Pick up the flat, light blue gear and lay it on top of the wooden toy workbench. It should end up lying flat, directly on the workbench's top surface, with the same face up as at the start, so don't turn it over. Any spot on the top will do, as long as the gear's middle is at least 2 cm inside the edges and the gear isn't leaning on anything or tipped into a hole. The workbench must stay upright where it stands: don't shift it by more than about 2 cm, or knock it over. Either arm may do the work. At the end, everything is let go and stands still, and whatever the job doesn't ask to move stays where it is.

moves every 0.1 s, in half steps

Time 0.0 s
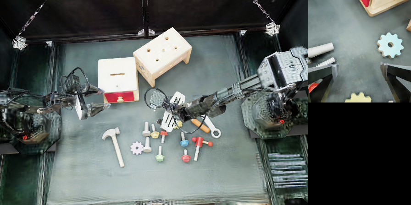C569 R504749334454585526459506409064 L454721340589535528462527588064

R499494510498500498500
R499486520496498496500
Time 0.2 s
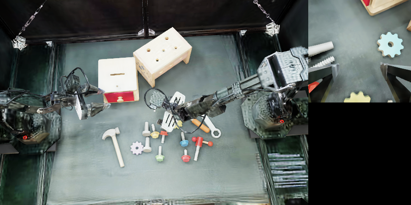C569 R505749335456586525461507408064 L454721340589535528462527588064

R491484545492500495500
R481476565490500497500
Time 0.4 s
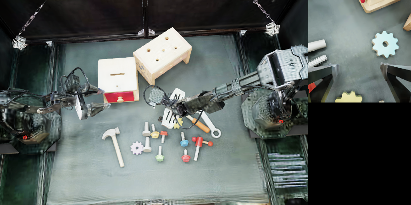C569 R505750339459588523463507407064 L454721340589535528462527588064

R474480576488502497500
R472486576486502497500
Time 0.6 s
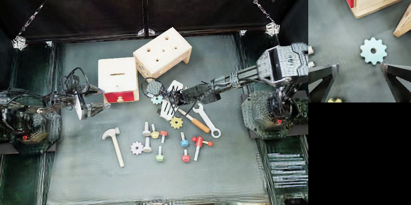C569 R504749346461590520464506407064 L454721340589535528462527588064

R476494558486502499500
R479500545490504499500
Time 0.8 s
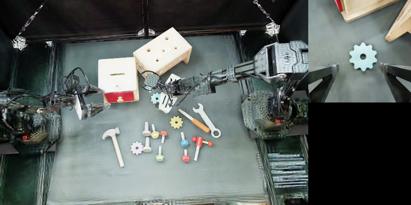C569 R503749351463591517464503407064 L454721340589535528462527588064

R482496521494504502500
R483492507
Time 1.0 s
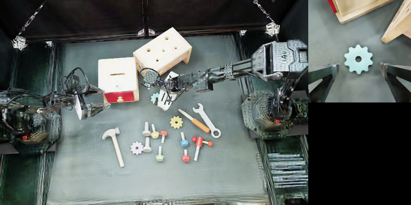C569 R503750353464592516463502407064 L454721340589535528462527588064

R486490501
R486490501
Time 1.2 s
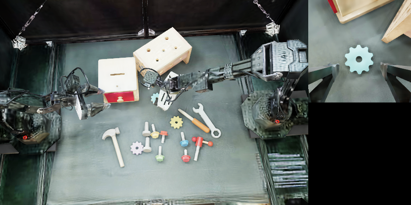C569 R503750353464592516463502407064 L454721340589535528462527588064

R486488501
R486488501
R486488501
R486488501
R486488501
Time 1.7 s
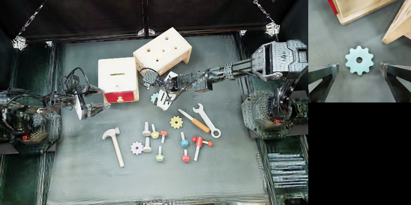C569 R503750353464592516463502407064 L454721340589535528462527588064

R490492501
R492492501
R490492501
R490492501
R492492501
R490492501
R492494501
R492494501
R492492501
R492494501
R492494501
R490492501
R492494501
R492494501
R492494501
R492494501
R494498502
R496504504
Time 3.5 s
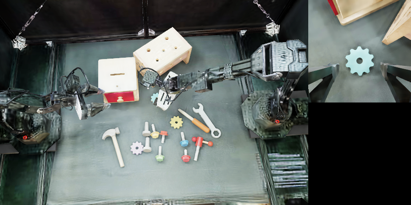C569 R502750353463592516463501407064 L454721340589535528462527588064

R496504506
R498510506
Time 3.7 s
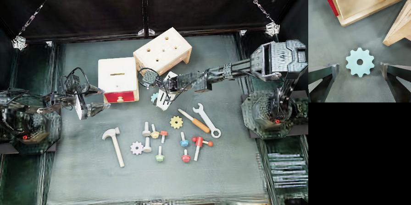C569 R502750353463591516463501407064 L454721340589535528462527588064

R500516504
R502514504
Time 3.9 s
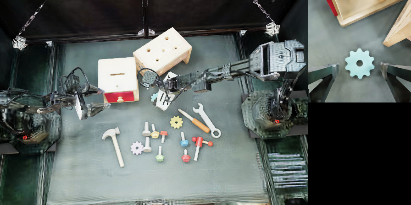C569 R501751353462591516464501407064 L454721340589535528462527588064

R502516502
R504516502
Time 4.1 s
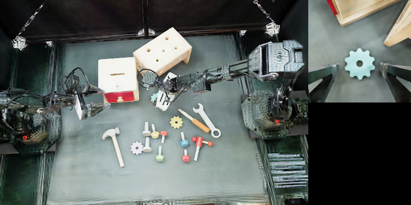C569 R501752353462591516464501407064 L454721340589535528462527588064

R504516502
R504516502
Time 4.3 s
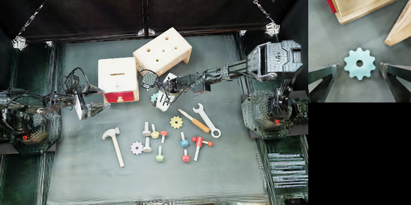C569 R501754353462591516464501407064 L454721340589535528462527588064

R504518502
R504516502
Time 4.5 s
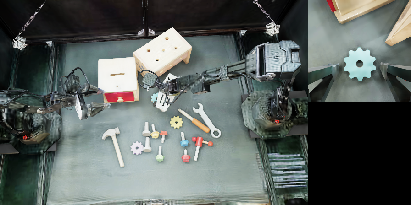C569 R501755353462591516464501407064 L454721340589535528462527588064

R504518500
R504518500
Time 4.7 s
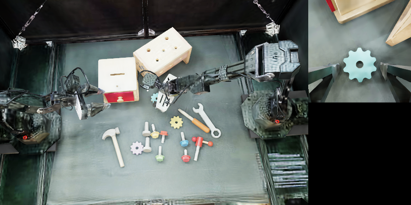C569 R501755353462591516464501407064 L454721340589535528462527588064

R500500500
R500500500500500500500
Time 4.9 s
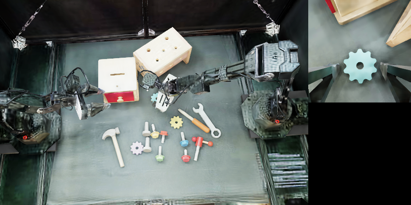C569 R501755353461591516463501407064 L454721340589535528462527588064

R500500500
hold
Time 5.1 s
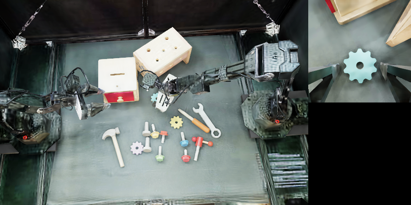C569 R501755353461591516463501407064 L454721340589535528462527588064

hold
R500500500500500500466
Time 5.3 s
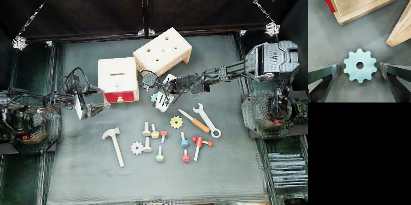C569 R501755353461591516463501407057 L454721340589535528462527588064

R500500500500500500466
R500500500500500500479
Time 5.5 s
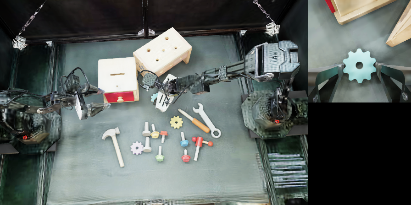C569 R501755353461591516463501407048 L454721340589535528462527588064

R502500500500500500482
R502500500500500500482
R502500500500500500482
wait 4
R502484498
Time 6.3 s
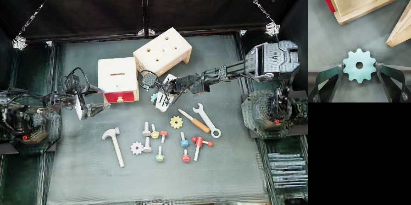C569 R501755353462591516463501407048 L454721340589535528462527588064

R502468496
R504432494
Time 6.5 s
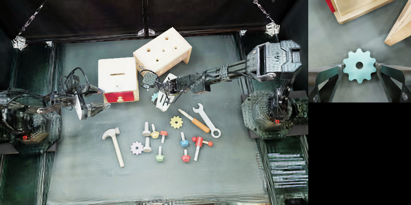C569 R502753353463591516463502407048 L454721340589535528462527588064

R503404492
R499382490
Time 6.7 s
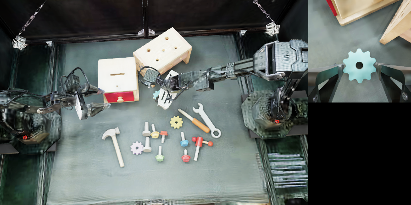C569 R503746353464592516463502407048 L454721340589535528462527588064

R493368489
R495364492
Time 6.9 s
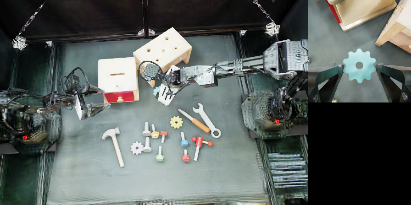C569 R504735353464592517463502407048 L454721340589535528462527588064

R494364496
R490382529
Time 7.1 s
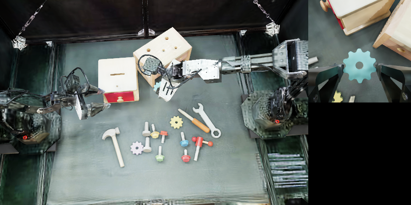C569 R504725353463592516464502407048 L454721340589535528462527588064

R487398561
R487434599
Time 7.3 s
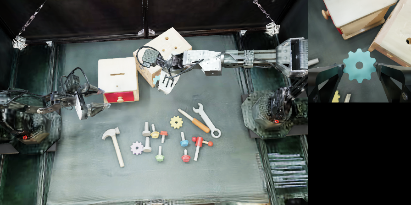C569 R503718359463592516465502406048 L454721340589535528462527588064

R485460617500504504490
R483484623
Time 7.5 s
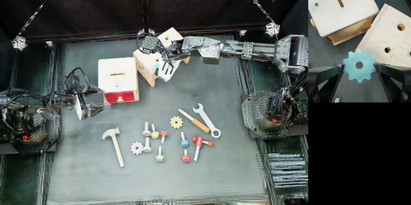C569 R503716369463591516464502407048 L454721340589535528462527588064

R481498623
R482510609
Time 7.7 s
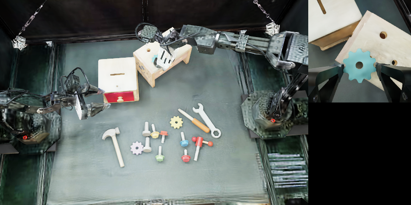C569 R502717380463592516464502407048 L454721340589535528462527588064

R482520601
R483524565
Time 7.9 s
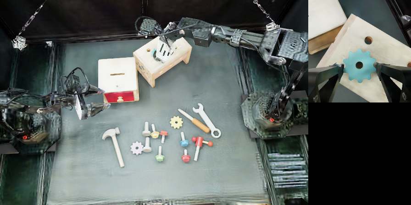C569 R501720388464592516464502407048 L454721340589535528462527588064

R487528537
R487518515
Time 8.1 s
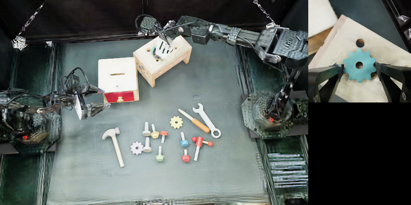C569 R501722391463592516463502407048 L454721340589535528462527588064

R488514503
R494508500
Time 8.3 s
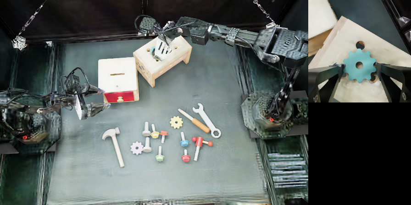C569 R500723391462591516463502407048 L454721340589535528462527588064

R496506500
hold
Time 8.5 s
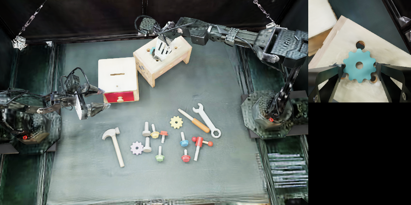C569 R500724391462591516463502407048 L454721340589535528462527588064

hold
hold
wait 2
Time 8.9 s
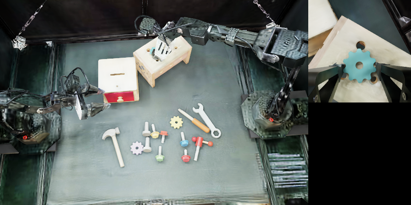C569 R500724391462591516463501407048 L454721340589535528462527588064

hold
hold
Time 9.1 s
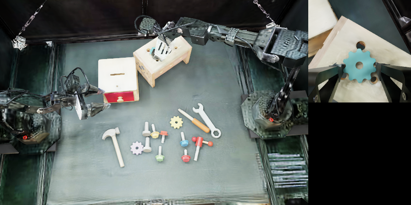C569 R500724391462591516463501407048 L454721340589535528462527588064

R500500500500500500516
R500498500500500500516
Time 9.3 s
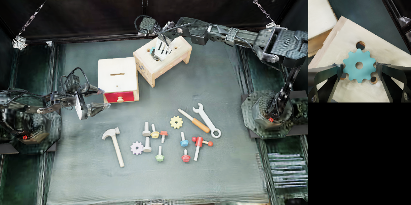C569 R500724391462591516463501407056 L454721340589535528462527588064

R500500498500500500512
hold
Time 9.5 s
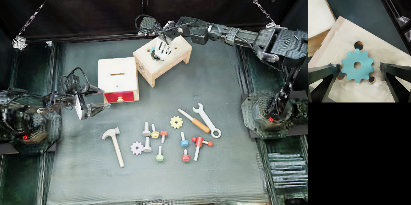C569 R500724392462591516463501407062 L454721340589535528462527588064

R498500496
R498500496
R498500496
R498484496
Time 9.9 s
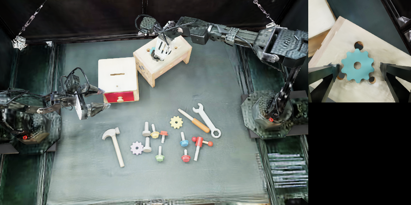C569 R500724392462591516463501407062 L454721340589535528462527588064

R498468496
R513442489
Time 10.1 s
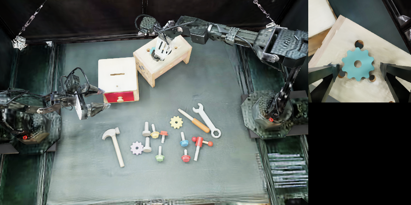C569 R501723391464592515463501407062 L454721340589535528462527588064

R525416484
R550410472
